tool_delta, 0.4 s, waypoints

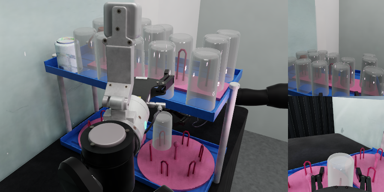R 84 497 732, -83 0 -56, -56 0 83, 71. L 5 210 470, 18 0 98, 98 0 -18, 71. Camera 631, 0 49 87, 100 0 0

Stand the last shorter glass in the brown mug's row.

R500503521499500500501 L500500500500500500501
